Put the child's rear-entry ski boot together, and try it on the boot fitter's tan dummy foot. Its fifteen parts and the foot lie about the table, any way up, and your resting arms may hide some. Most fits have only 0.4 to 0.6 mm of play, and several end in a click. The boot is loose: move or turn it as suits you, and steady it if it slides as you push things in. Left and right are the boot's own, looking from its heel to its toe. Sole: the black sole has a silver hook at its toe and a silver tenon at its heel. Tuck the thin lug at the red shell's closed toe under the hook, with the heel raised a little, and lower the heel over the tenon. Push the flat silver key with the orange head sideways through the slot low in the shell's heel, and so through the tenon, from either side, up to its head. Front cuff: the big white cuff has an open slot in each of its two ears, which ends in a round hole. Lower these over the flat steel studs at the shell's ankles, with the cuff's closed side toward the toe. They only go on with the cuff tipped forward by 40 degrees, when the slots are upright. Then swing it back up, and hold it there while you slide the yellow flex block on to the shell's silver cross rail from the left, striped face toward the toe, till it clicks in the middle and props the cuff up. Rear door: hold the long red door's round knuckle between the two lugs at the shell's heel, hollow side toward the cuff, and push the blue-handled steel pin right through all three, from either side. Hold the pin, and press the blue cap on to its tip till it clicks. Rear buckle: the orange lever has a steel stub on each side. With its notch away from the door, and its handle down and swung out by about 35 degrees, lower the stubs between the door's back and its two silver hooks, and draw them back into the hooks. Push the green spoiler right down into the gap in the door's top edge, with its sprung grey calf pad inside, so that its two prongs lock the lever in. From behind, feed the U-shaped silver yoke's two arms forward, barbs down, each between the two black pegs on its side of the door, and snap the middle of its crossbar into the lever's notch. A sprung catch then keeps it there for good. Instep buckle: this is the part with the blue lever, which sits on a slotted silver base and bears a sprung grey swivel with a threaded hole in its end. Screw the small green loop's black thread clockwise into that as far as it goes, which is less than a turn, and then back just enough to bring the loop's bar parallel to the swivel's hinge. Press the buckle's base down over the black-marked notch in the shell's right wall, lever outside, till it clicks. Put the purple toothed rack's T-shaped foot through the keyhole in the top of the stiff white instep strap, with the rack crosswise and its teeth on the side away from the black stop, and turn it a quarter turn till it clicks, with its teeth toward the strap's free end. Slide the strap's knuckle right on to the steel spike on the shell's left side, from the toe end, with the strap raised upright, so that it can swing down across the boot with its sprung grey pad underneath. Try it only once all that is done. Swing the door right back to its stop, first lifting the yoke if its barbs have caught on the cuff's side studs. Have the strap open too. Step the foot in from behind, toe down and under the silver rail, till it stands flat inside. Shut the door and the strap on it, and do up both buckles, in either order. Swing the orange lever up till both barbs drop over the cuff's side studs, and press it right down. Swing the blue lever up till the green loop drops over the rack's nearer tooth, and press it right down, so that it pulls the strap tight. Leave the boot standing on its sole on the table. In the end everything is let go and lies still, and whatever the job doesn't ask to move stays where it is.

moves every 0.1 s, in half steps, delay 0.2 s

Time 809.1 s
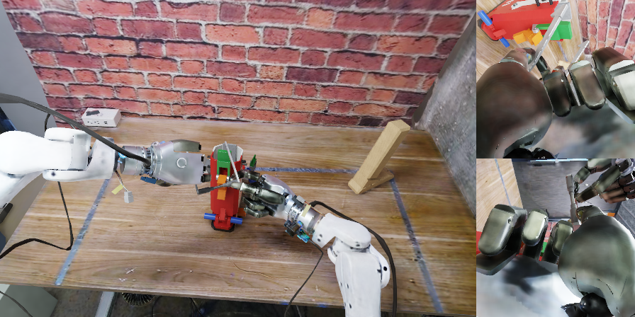C547 R498644365407463501521446419010e554671249 L475644367505582558596480520007e378622288

hold
hold
hold
hold
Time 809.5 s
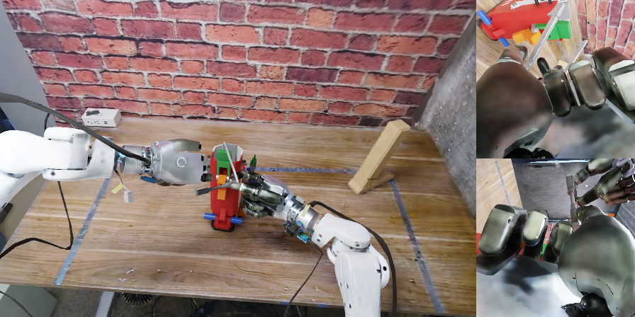C547 R498644365407463501521446419010e554671249 L476643366505582557596480520021e378620291

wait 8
L505474492498504502500
L511446483498510504500
L523440512501520512500
L531452542501528516500
L544462553499530514533
L540464549499524512533
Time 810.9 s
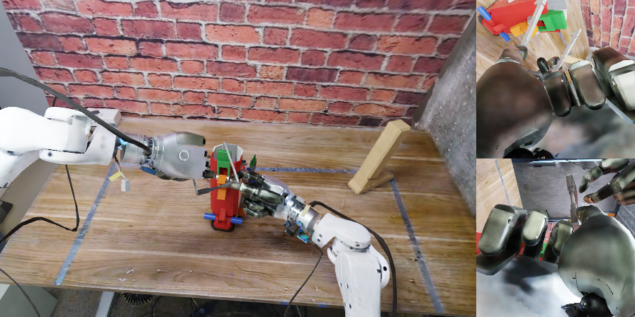C547 R498644365407463501521446419010e554671249 L479637367506584554599487508021e383615299

L533472540499520510518e553436566
L522480524500512506500e522446532
L513484519500510506500
L511488519500510506500
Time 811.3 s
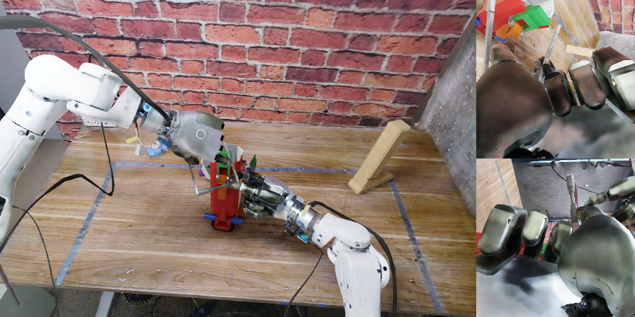C547 R498644365407463501521446419010e554671249 L485633375508585552600495494053e395605315

L515488517500510504500
L513488513500508504500
L509490511500508504500
L509492513500508504500
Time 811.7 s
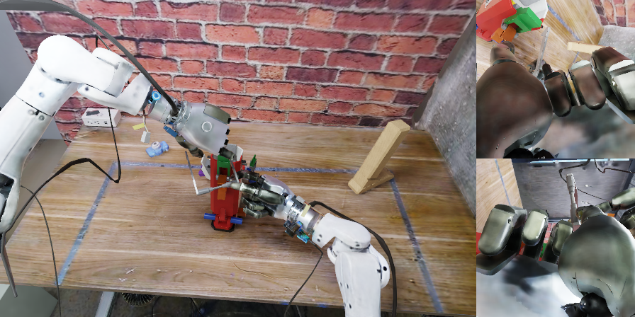C547 R498644365407463501521446419010e554671249 L488632378509585552599497489053e399599318

L509492511498506504500
L509492511498506506500
L505492508
L502492502
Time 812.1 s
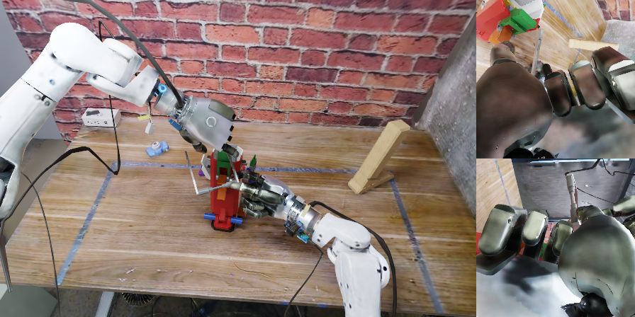C547 R498644365407463501521446419010e554671249 L489631380508586551599500484053e401593320

L500496500
hold
hold
R498502500500502498494e502500496
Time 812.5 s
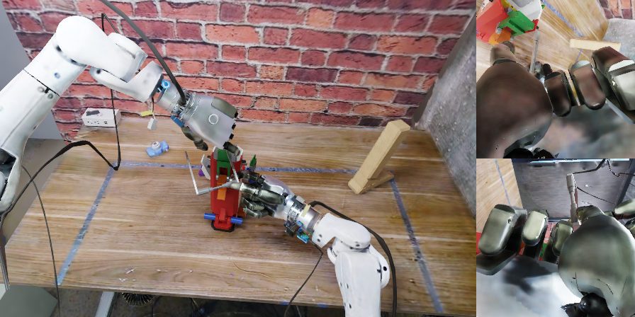C547 R498644365407463501521446419010e554671248 L490631380508586551599500483053e402590321

R492510501502504496494e507500487
R484520497505508492494e518502477
R475528494509510489494e527500464
R467534486511512489494e537500453
R462538479509514491494e542496445
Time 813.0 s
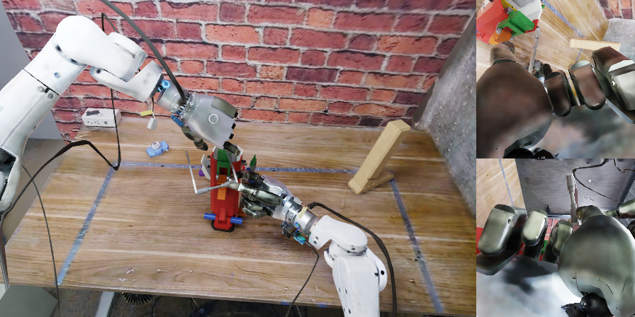C547 R495647366406467507511449415010e558671243 L490631380508586551599501483053e402590321

R462540469508516493494e548492438
R465540458506518498494e549488434
R468538448502518504494e551484432
R476542442495518508494e551480434
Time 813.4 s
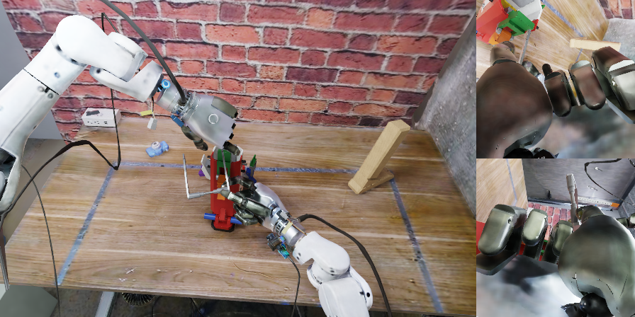C547 R491652362407468519497455411010e566669233 L489631380508586551599501483053e402590321

R487544439491520511494e550476438
R497546438487520511494e546474442
R504546440485518511494e541474451
R508544447485516511494e533476459
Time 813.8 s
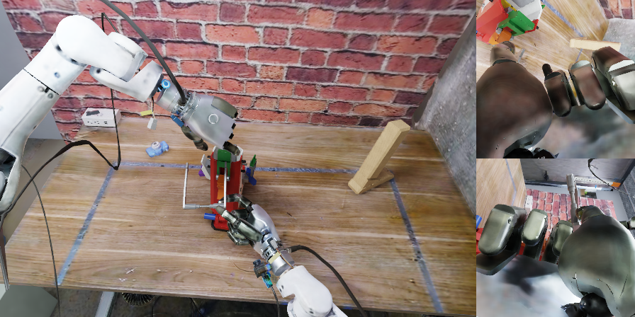C547 R490658354414463534488450414010e574666223 L489631380508586551599501483053e402590321

R509536457487512509494e526480470
R504526472490506505494e517488483
R499510484e507494491
R498500494
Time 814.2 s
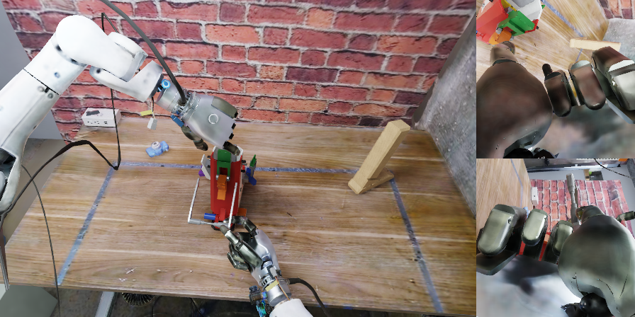C547 R493664346420461545483442420010e579663217 L489631380508586551599501483053e402590321

hold
hold
hold
L501522512
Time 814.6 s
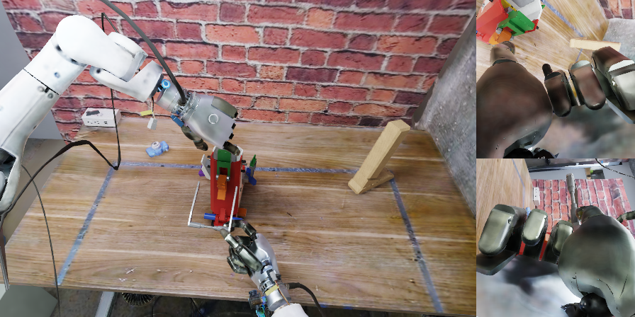C547 R492665346420461545484442421010e580662216 L489631380508586551599501483053e403591321

L504544526
L508560529
L512560527e504504502
L510556525e500492500
L498550526
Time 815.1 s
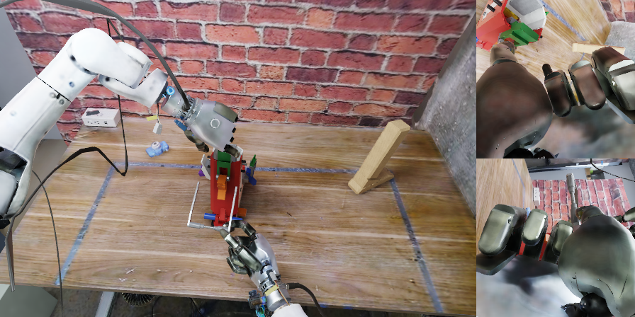C547 R492665346420461545484442421010e580662216 L491640386509586551599500483053e404593322

L494538525
L503528518
L505524512e500490500
L505524508e498486500
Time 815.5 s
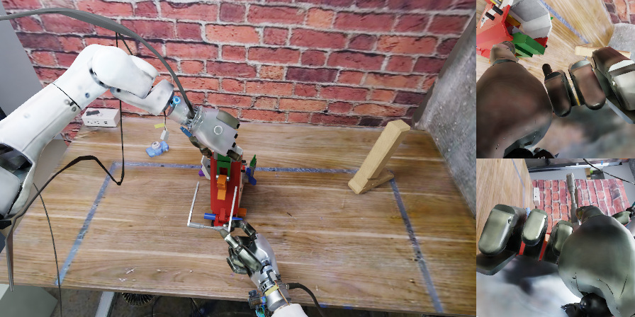C547 R492665346420461545484442420010e580662216 L491648391508586551599500483053e406592323

L497518510
L495508510
L499508508
L503510508
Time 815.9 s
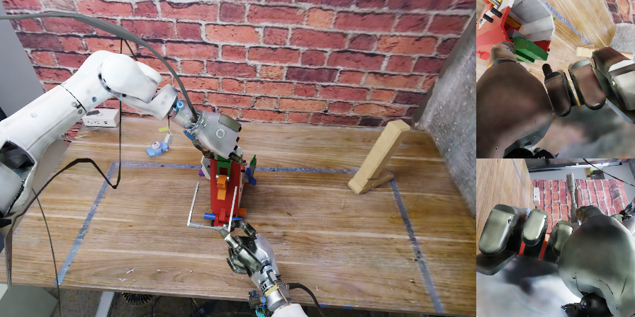C547 R492664346420461545484442420010e580662216 L491651392508586550599501483053e407591323

L503514508e500490500
L502514506e498488500
L496508504500500500495
L496500504502500500495
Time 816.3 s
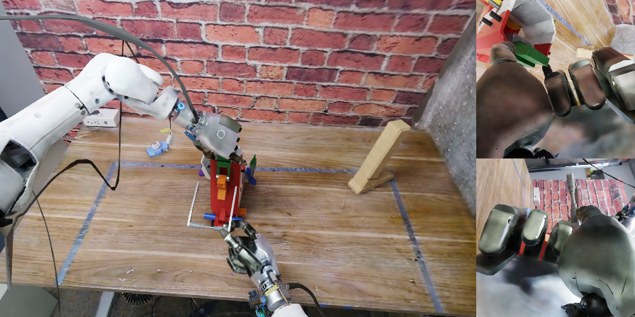C547 R492664346420461545484442420010e580662216 L492654393508586550599501483053e407591323

L498498504502500500495
L498500502500498500495
L498500502500498500495
L500500502500500500495
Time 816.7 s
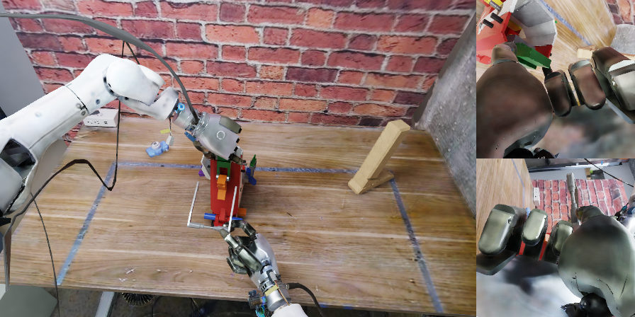C547 R492664346420461545484442420010e580662216 L492654394508586551599501483047e407590323

L500500500500500500495
L500500500500500500495
L500498500500500498495
L500498500500500498495
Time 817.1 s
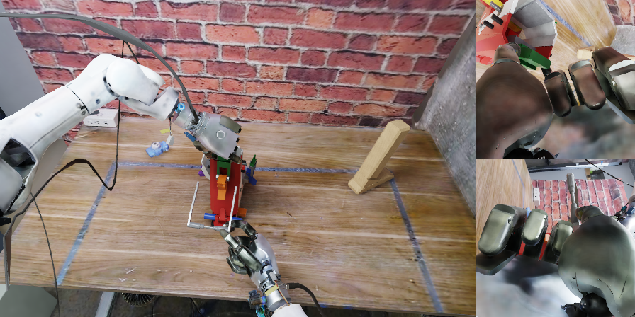C547 R492664346420461545484442420009e580662216 L492654394508586551599500483036e407590323

L498500500500500500495
L498500500500500500495
L500500502502500500495
L500500502502500500495
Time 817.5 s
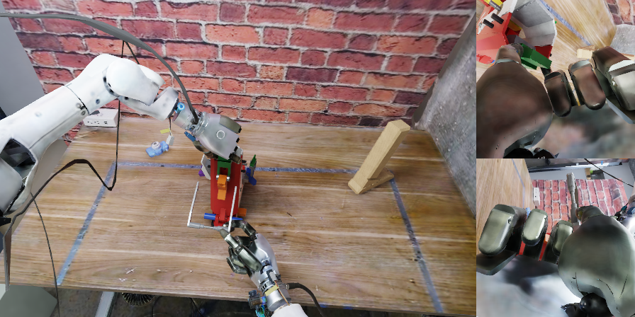C547 R492664346420461545484442420009e580662216 L492654394509586551599500483033e407590323

L498500500500500500508
hold
hold
hold
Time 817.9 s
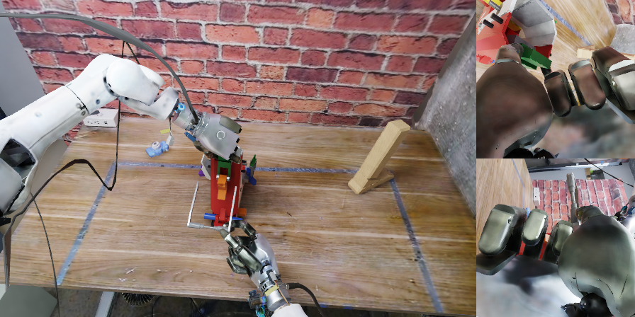C547 R492664346420461545484442420009e580662216 L492654394509586551599500483033e406590323

hold
R503504508 L497498488
R503508516500502500494 L494494474
R506510522 L495494464
R506508522 L495494462
R503504514 L498496474
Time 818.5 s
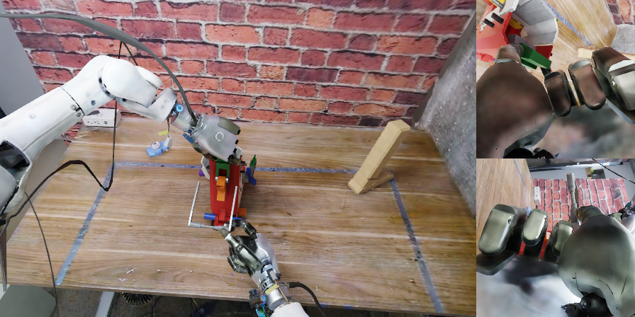C547 R493666348420462546483442421009e579663217 L491653390508586551599501483033e404590322

R503502514500502500494 L498498476
R503504516 L498498476e479490488
R505506516 L498498474e477488486
R503504510 L497498484
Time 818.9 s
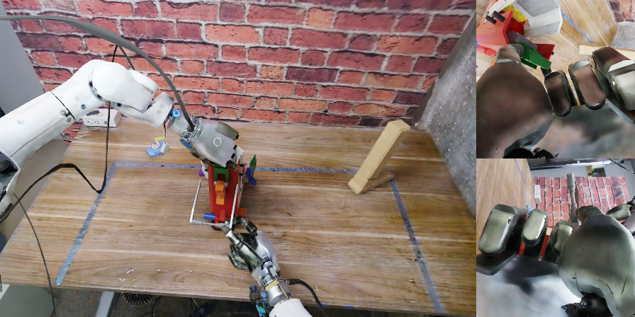C547 R493667350420462546482442421009e579663219 L490652385509586551599500483033e400590319

R500500506 L497500488
R500498504 L499500486
R500498504 L499500482
L499500482
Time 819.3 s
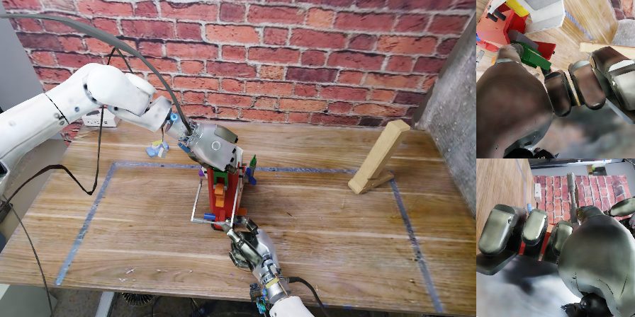C547 R494668351420462546482442421009e578664220 L489652383508586551599501483033e397589318

L499500484
L501500490
L502500496
L502500498
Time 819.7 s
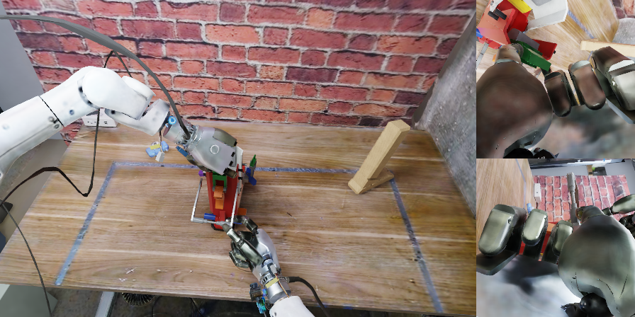C547 R494667351420462546482442421009e578664220 L489652381508586551599501483033e396590317

L502500498
hold
L502500498
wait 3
R503500512498502498494
R506498526496502498494
R506494534
R507492536500500498494
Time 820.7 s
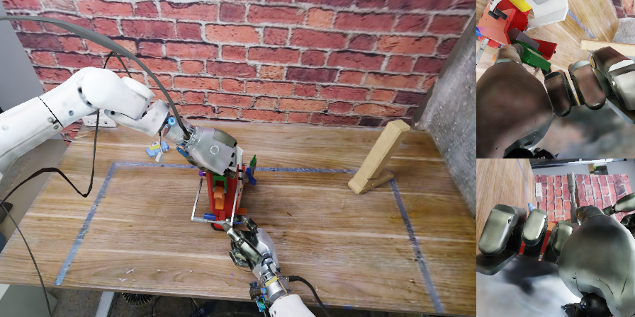C547 R494668354420463548481440422009e578664222 L489652380508586551599500483033e396590317

R507498536
R507498536
R506498532
R504500528
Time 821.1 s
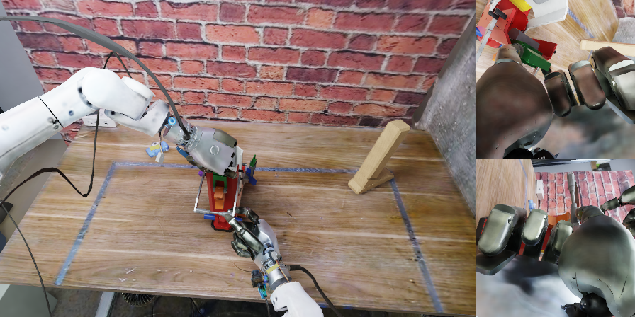C547 R495668361420464548481440422009e577666227 L489652380508586551599500483033e396590317

R504500522
R503500514
R503500512
R503502512
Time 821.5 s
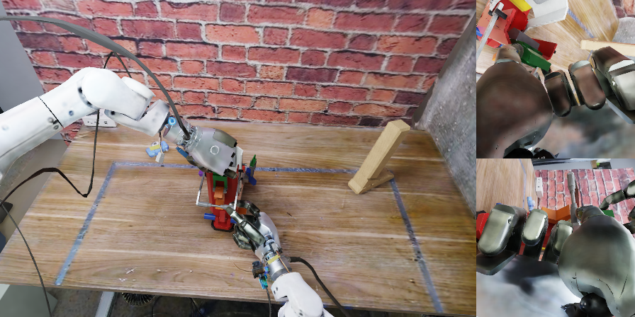C547 R496668364420464548481440422009e577666230 L489652380509586551599500483033e396590317

R503502514
R501502516
R501500512
R500500506
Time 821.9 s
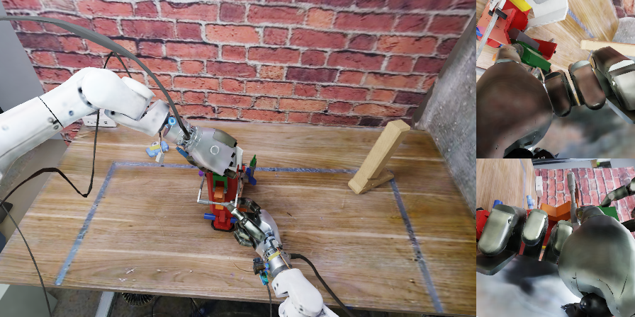C547 R496669367420464548481440422009e577667231 L489652380509586551599500483033e396590317

hold
hold
hold
hold
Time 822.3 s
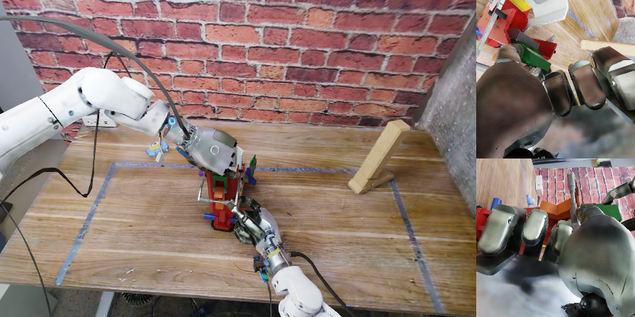C547 R496669367420464548481440422009e576667232 L489652380509586551599500483033e396590317

R500496506498500500494
R503494512
R505492516
R505492516498500500494
R503496510
R503494512
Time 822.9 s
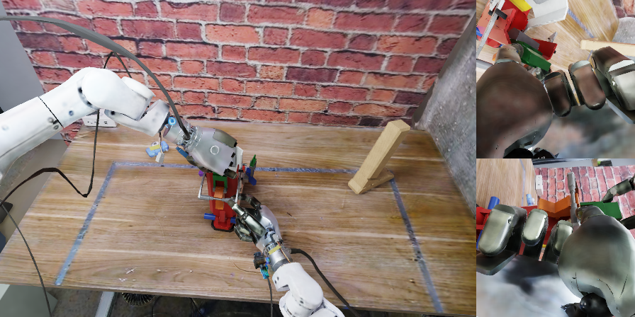C547 R497668370420465548482438423009e576667234 L489652380508586551599500483033e396590317

R503494514
R505496512
R505496512
R505496514
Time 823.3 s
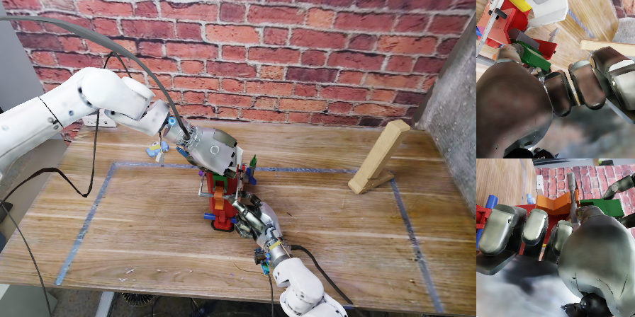C547 R497667371420465548481438424009e576667236 L489652380508586551599500483033e396590317

R503496510
R500498504
R502498504
R502498502
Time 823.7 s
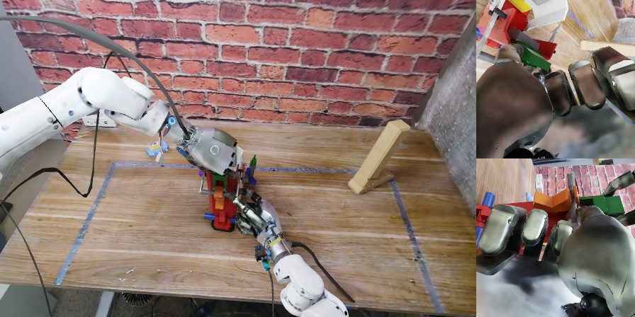C547 R497667373420465548482438424009e576667237 L489652381508586551599500483033e395590317

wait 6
R500500502488502501494
R500500500476500504494
R500496500484500501524
R500496500496500498524
R500498500500500500516
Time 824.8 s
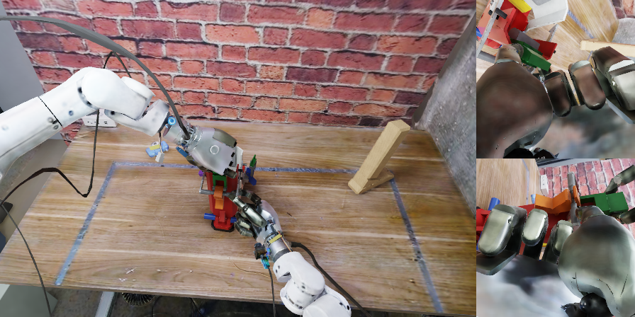C547 R497667373420469552482430431018e577667237 L489652380509586551599500483033e395590317

R498504496
R498504496
R496504496
R496506496
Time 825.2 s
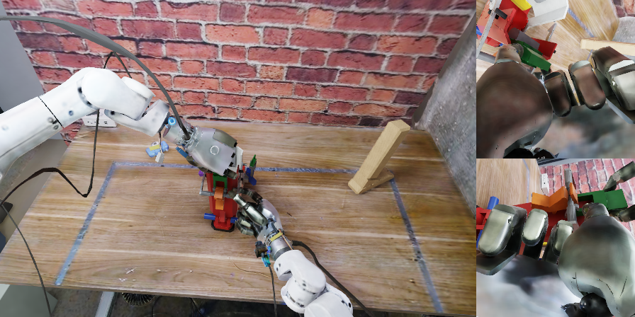C547 R498666373421469552482430430027e577667238 L489652380509586551599500483033e395590317

R496506496
R496506496
R496506496
R496506496
R496504496
R498502496
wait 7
R512504493
R525508488
R537512485
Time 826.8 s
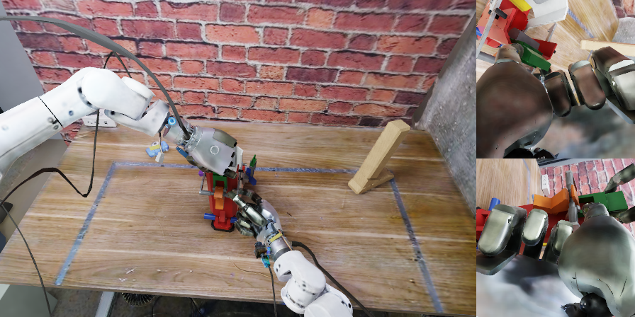C547 R497667372420469552483430431027e578667236 L489652380509586551599500483033e395590317

R541512485500502498500
R557508486502504496540
R571504487502504494540
R562504491502504496525
